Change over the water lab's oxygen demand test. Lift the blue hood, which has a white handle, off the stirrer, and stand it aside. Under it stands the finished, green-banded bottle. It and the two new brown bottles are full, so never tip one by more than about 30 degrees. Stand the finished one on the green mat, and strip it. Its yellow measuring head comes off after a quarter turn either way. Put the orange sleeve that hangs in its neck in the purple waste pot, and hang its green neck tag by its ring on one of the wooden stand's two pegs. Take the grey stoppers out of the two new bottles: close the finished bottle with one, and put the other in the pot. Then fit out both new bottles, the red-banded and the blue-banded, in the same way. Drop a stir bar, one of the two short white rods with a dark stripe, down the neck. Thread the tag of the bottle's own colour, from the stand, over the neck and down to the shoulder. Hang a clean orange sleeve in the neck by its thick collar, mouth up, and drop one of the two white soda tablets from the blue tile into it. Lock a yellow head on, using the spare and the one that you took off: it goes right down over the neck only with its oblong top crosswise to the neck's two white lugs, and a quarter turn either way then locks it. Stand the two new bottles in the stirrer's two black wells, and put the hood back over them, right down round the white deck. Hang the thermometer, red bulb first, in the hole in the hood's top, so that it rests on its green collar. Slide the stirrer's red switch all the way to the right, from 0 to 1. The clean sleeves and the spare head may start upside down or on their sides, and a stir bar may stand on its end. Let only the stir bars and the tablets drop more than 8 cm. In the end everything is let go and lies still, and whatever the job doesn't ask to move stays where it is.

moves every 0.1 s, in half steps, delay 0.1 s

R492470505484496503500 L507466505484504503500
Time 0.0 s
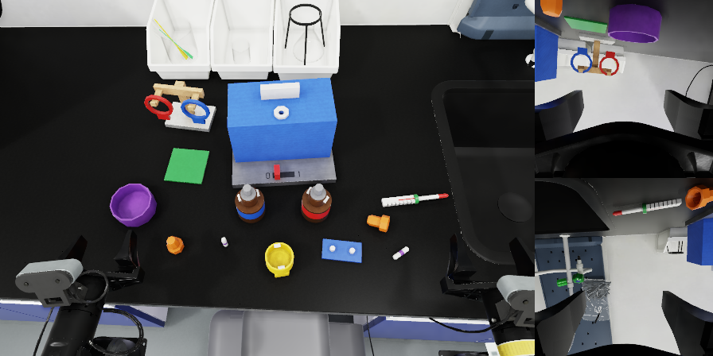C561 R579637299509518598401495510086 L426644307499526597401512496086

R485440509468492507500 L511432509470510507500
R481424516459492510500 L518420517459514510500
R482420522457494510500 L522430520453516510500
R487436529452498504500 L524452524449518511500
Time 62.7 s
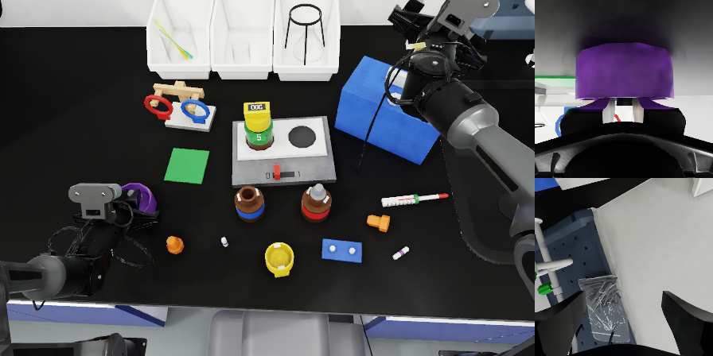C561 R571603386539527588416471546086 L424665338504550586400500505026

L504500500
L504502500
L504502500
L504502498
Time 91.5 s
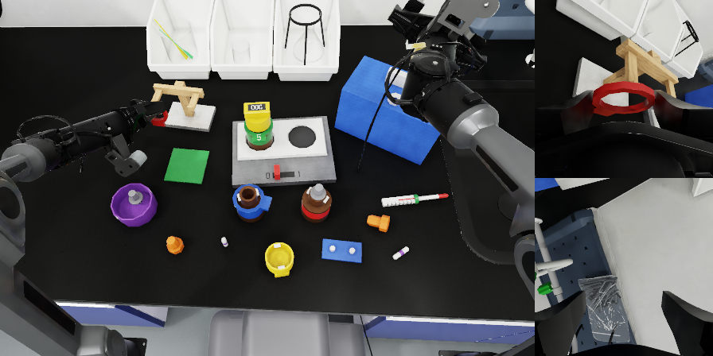C561 R571603386539527588416471546086 L434651380556544570570430487064

L501498494
L501498494
L501498494
L501498492
L501498492
L501498494
L501498494
L501496494
L501496494
L501496494
L516490472498494496490
L530484451495488494490
L560464432491468489490
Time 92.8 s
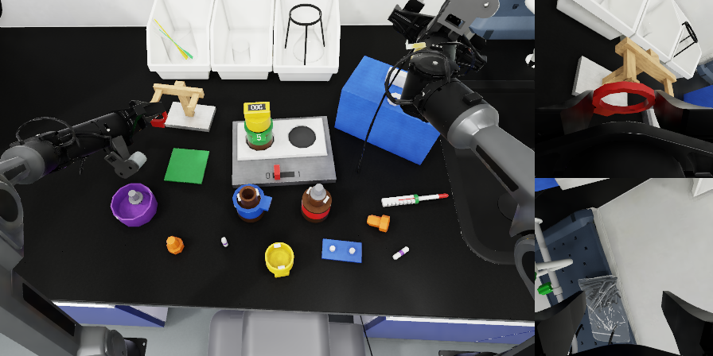C561 R571603386539527588416471546086 L435650377555543571570429489064

L582448424486450483490
L579430419482434474490
L565420418479426464490
L557408423472432454490
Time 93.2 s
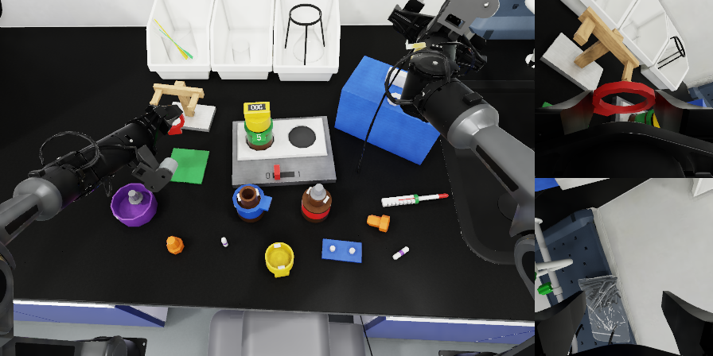C561 R571603386539527588416471546086 L448639365539543582563423510064

L560402424465440445490
L578418425453458442490
L598434425445476443490
L624470423435496452490
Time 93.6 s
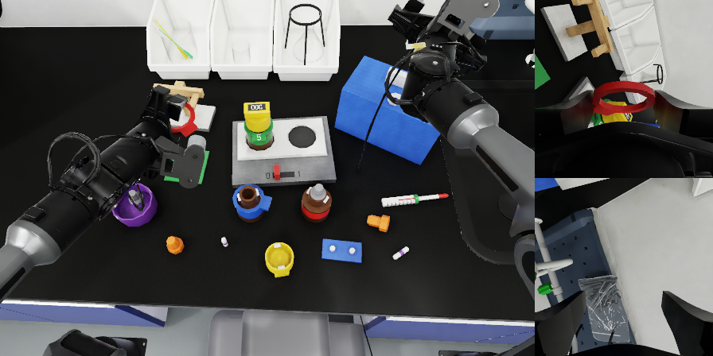C561 R571603386539527588416471546086 L459622352525549584528414542064

L638492427434506458490
L645514437433512468490
L652532444429514472490
L651556456430512478490
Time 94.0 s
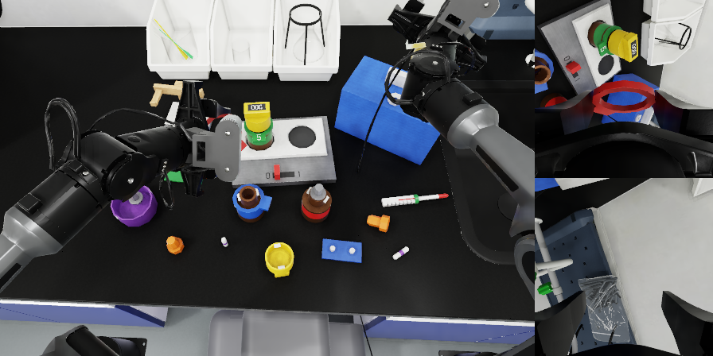C561 R571603386539527588416471546086 L482618338543567560508431572064

L647572463430510482490
L630586474437506488490
L615592480441504491490
L589588488453502496490
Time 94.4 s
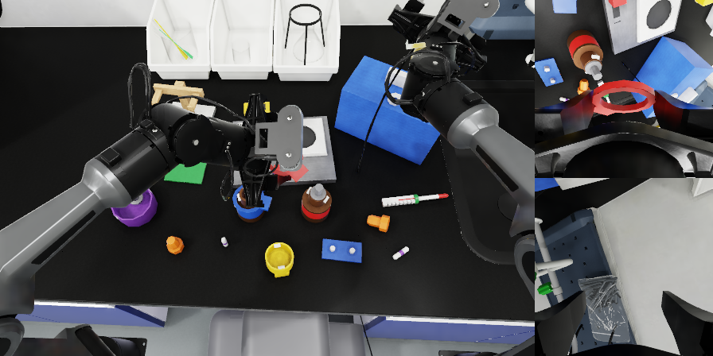C561 R571603386539527588416471546086 L506627331554579529505462592064

L572580492462500497490
L552568497474500500490
L538556499482500500490
L524552496486500501490
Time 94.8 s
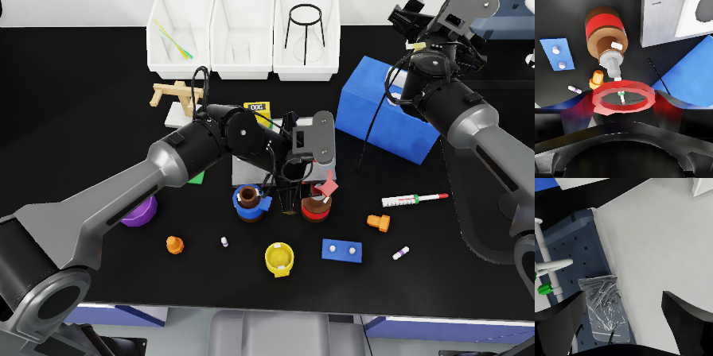C561 R571603386539527588416471546086 L518640329556582513504482598064

L514550495490500503490
L506536495494502503490
L499524494496504504490
L497514494498504504490
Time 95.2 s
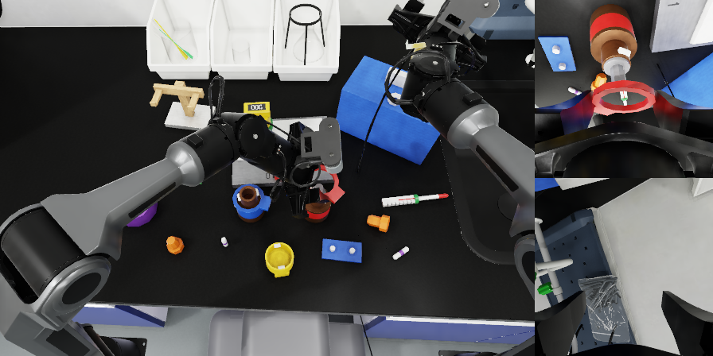C561 R571603386539527588416471546086 L520645329557582509502488599064

L496512496500504504490
L496510496500504504490
L496510496500504504490
L495512494500504504490
L495512494501504506490
L495512494501504506490
L495510494501504506490
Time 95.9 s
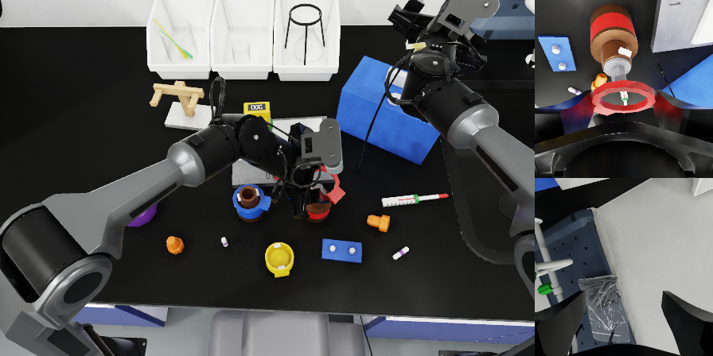C561 R571603386539527588416471546086 L521646329557581509502488599064

L494510497500504504490
L494510499500504504490
L494510499501504506490
L492510497501504506490
L492510497501504506490
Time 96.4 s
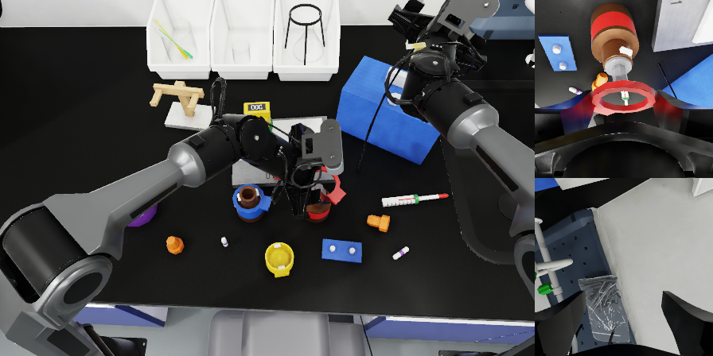C561 R571603386539527588416471546086 L521646329558581509502488599063

L494510499501504506490
L494510499501504506490
L492510499501504506490
L486520497499504506490
L480532500499504508490
L482542496499504510490
L488546495501504510490
L491548495501504510490
L492548497501506510490
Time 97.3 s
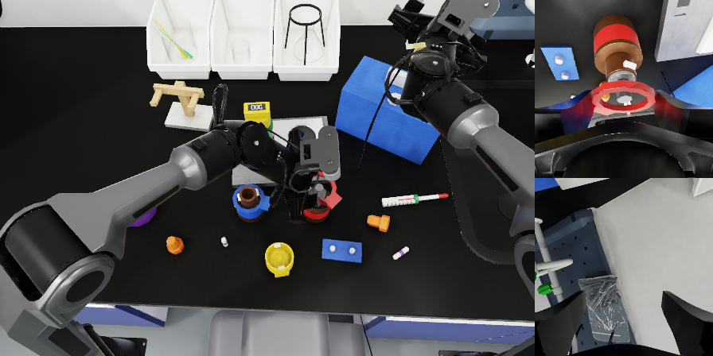C561 R571603386539527588416471546086 L520650328556583509502488599063

L493536495501506510490
L493534493501506508490
L493532493501506506490
L491532493501506506490
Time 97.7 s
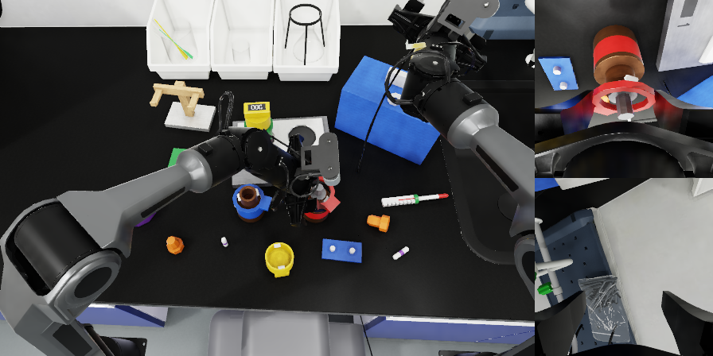C561 R571603386539527588416471546086 L519654328554584509503488599063

L493528493499506506490
L495526494499504506490
L495528494498504504490
L495530494
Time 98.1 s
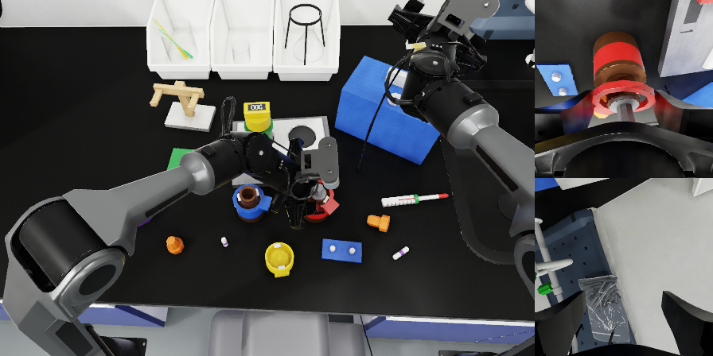C561 R571603386539527588416471546086 L519657329554584509503488599063

L495526494
L495520494500504504490
L493516493501504506490
L493514493501506506490
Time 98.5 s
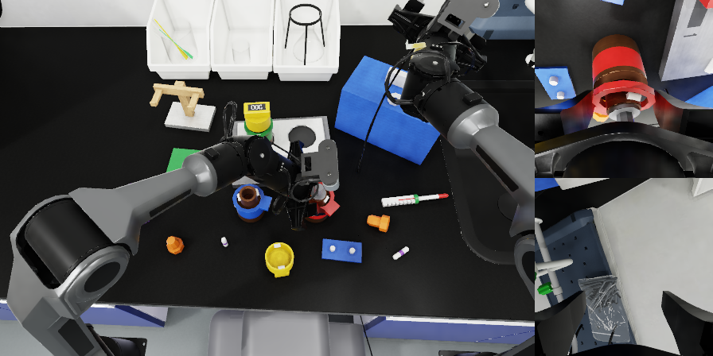C561 R571603386539527588416471546086 L520659329555583509502488599063

L491514493499506506490
L491514493499506506490
L491514493499506506490
L491514493499506506490
L491514493499506506490
L491514493499506506490
L491512493499506506490
L491510493498504504490
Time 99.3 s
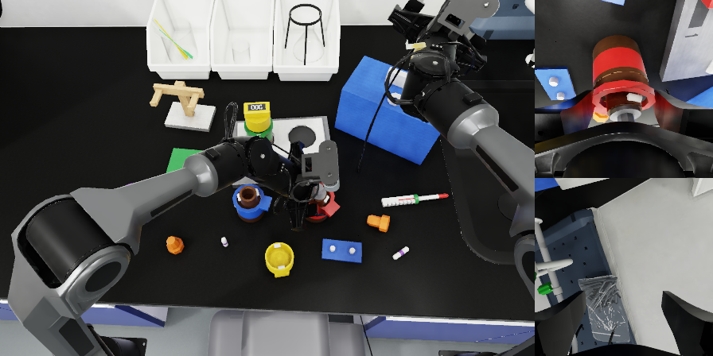C561 R571603386539527588416471546086 L520660328554584509503488599063

L493504495
L496502496
L495502494
L495502494
L495502494
L496502496
L494502497
L496502496
L495502494
L495502494
L495502494500502502523
L495502494500502502523
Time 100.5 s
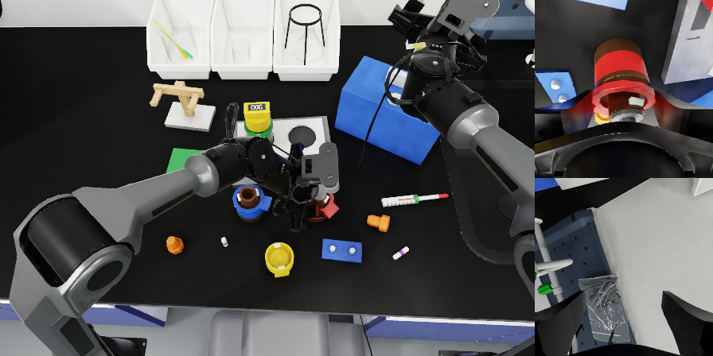C561 R571603386539527588416471546086 L520660328554584508504488599065

L496502496500502502519
hold
hold
hold
